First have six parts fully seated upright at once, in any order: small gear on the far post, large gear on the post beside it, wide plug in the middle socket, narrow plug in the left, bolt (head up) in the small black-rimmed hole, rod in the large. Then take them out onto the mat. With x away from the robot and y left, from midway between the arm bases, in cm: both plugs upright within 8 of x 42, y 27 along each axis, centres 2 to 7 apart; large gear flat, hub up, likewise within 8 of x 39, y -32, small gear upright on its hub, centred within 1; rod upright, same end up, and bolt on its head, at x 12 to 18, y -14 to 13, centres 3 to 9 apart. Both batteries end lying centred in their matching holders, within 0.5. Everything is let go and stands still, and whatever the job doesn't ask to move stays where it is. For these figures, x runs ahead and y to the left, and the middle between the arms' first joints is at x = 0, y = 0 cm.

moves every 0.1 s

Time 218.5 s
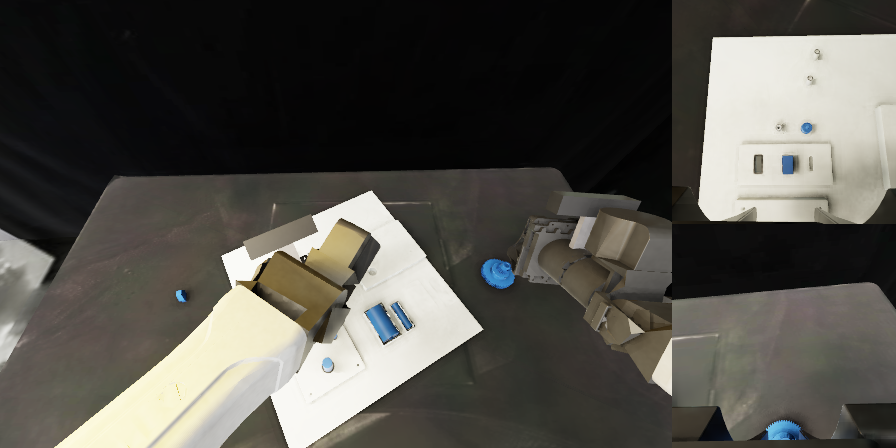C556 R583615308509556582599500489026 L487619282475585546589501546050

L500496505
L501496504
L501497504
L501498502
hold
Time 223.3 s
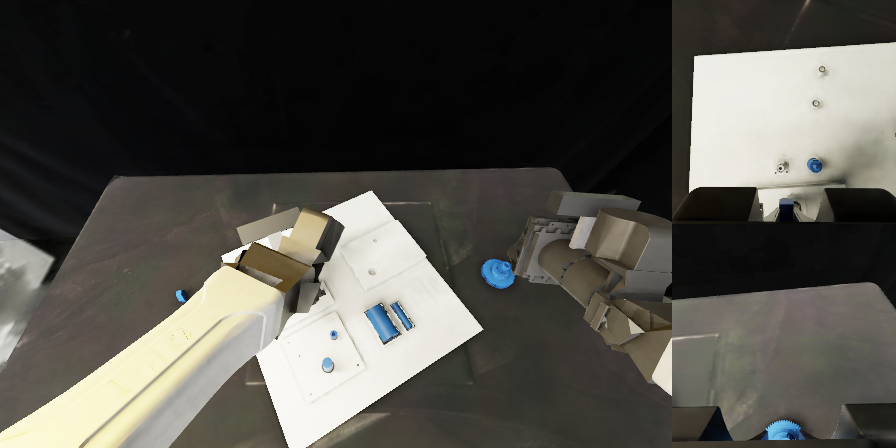C556 R583615308509556582599500489026 L478627291479586546592501539010

L429483513505526501491
L419484515505529501491
L420484516506527501491
L424485516506525501491
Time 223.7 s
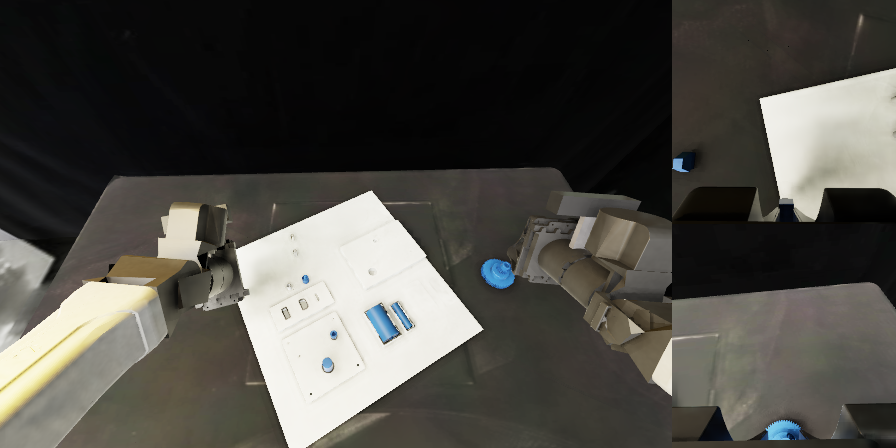C556 R583615308509556582599500489026 L448627293487587548597501524010

L444487514507519501491
L461488512507514501491
L483496510506509501491
L497503509505506501491
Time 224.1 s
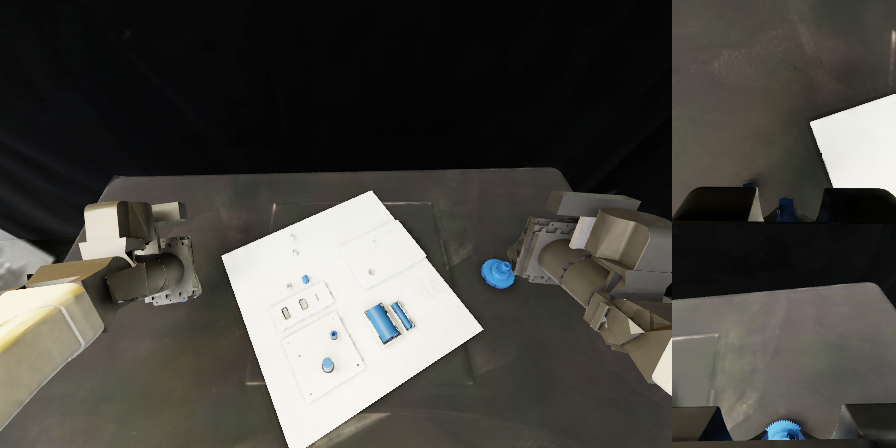C556 R583615308509556582599500489026 L434626296491585552599500516010

L502509506503503500491
L502514502
L502511502
L502507502
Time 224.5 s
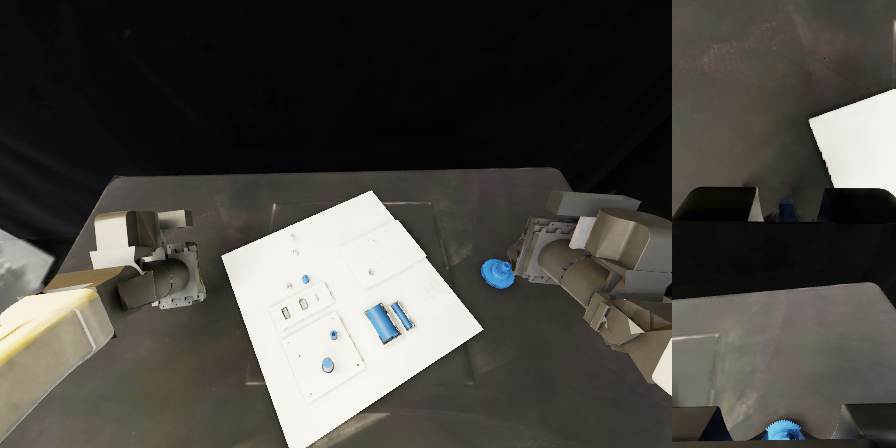C556 R583615308509556582599500489026 L434630295493585552599500514010

L501504504
L501504504
L501505503
L501506502500501501491
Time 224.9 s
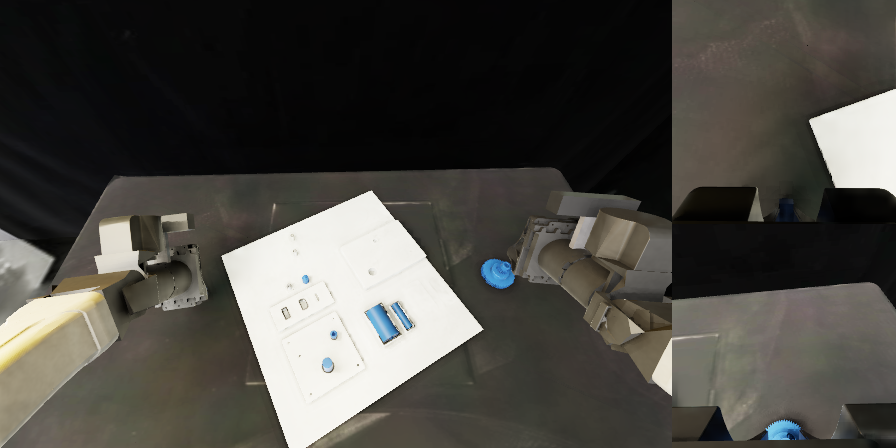C556 R583615308509556582599500489026 L434632296493584553599500514010

L501504501
L502502501
hold
hold
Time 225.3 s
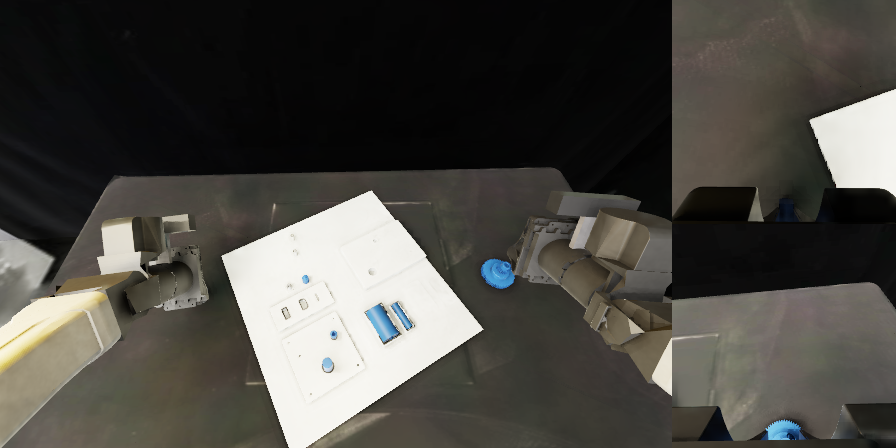C556 R583615308509556582599500489026 L434633296493584553599500514010

hold
hold
L500500500500500500514
L500499500500500500513
L500499500500500500517
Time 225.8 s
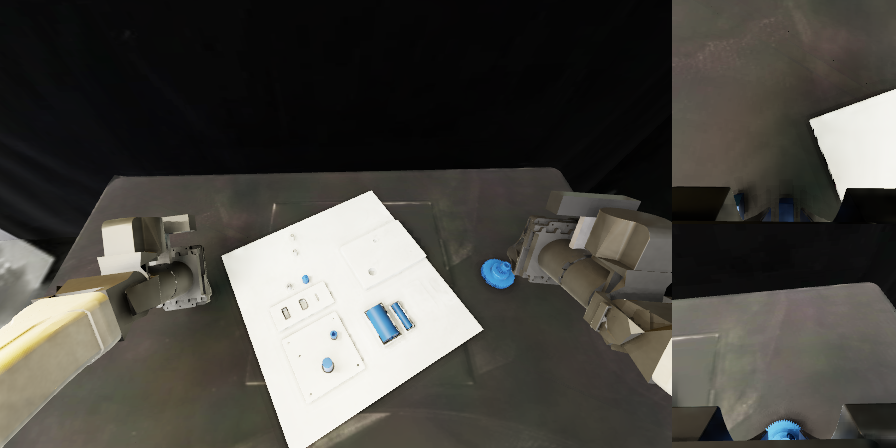C556 R583615308509556582599500489026 L434633296493584553599500514025

hold
hold
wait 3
R497502496498499499507 L501498498499500500500
R494505491496498499507 L501496496498500500500
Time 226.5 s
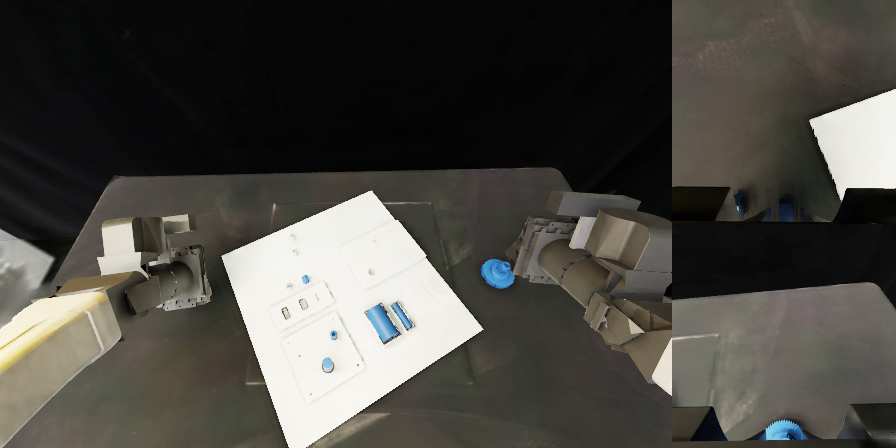C556 R583615308509556582599500489032 L434633296493584553599500514026

R479507479491492498500 L501488494497500499500
R464510467487487496500 L501479493497500499500
R445507454483480494500 L501468498
R435503446482476493500 L500459504502500500500
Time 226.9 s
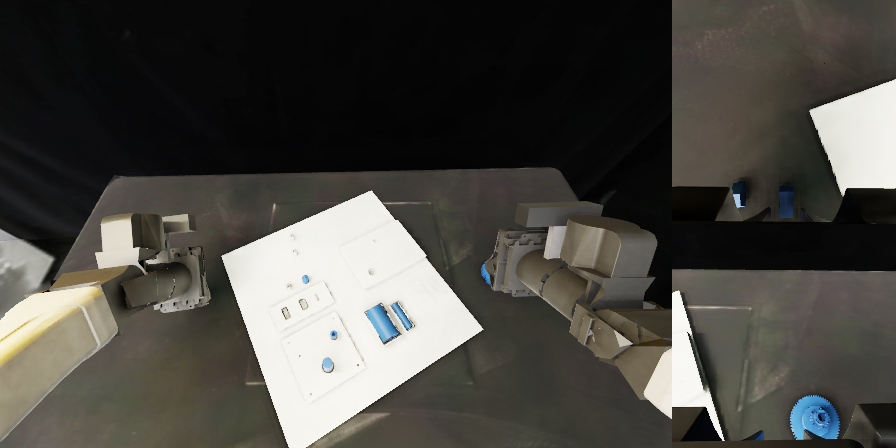C556 R569617300498564577600497505034 L434631294493587549599500514026

R431500443482474493500 L499460507505500501500
R433500442481474492500 L499466507506500501500
R434497445482475491500 L499477504504500501500
R434492449484475491500 L500484502
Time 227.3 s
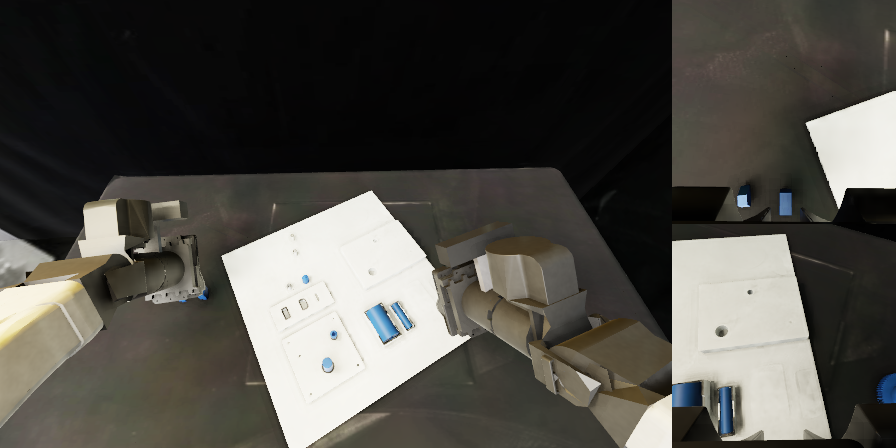C556 R543618283480577561592494538034 L434625296493585551599500514026

R433489452485475492500 L500485502
R433492452484476492500 L500485503
R434496452483476492500 L500485503
R435497452483476492500 L500485504503500500500
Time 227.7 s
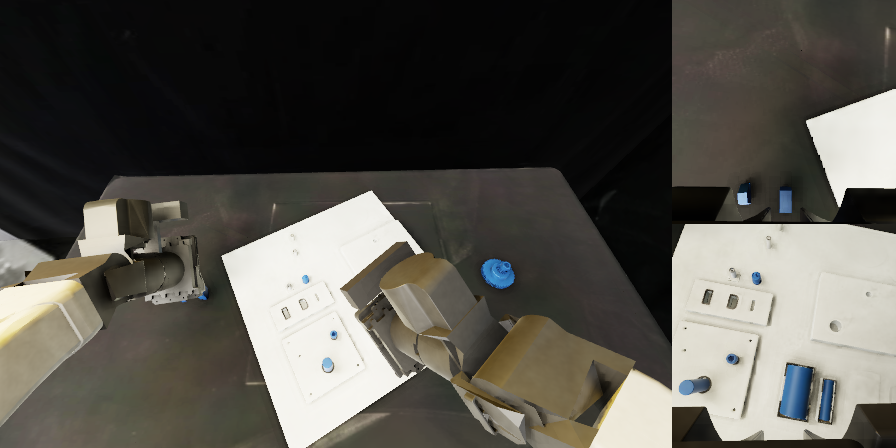C556 R518615269469585542575495566034 L434625295493586551599500514026

R443495459486479493500 L500485503503500500500
R449494466488482495500 L500488503
R467493478492489497500 L500494501
R480494487495494499500
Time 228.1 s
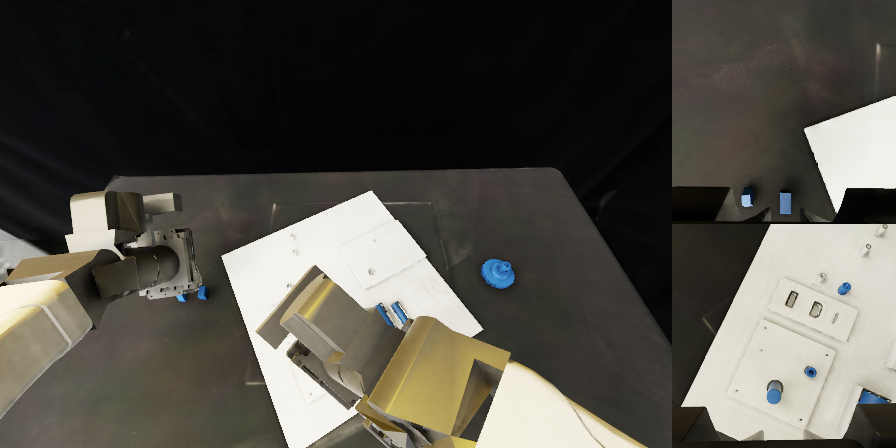C556 R501615260466590527560498580034 L434621297493584554599500514026

R493495493497498499500 L500503498
R499495496 L500503498
R499495498 L500503499
R499495499 L500502499
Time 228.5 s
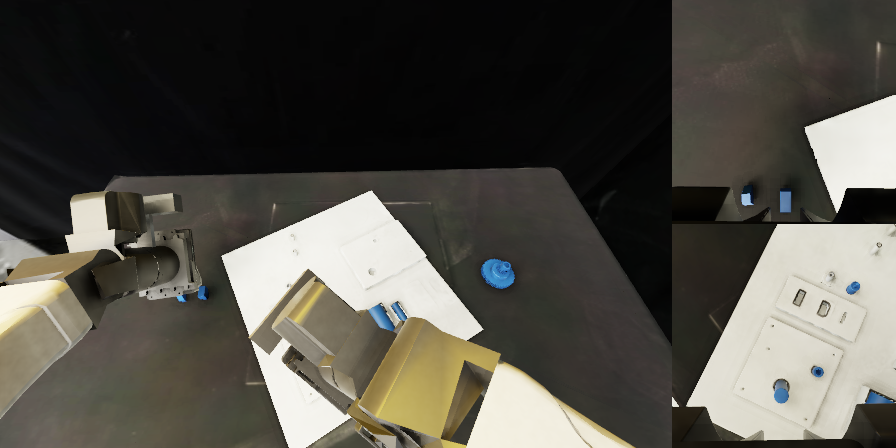C556 R501615259467591526559499581034 L434621296493584554599500514026

R498495500 L500502499
R498494500 L500502499
R498495500 L500502499
R499497499 L500502500
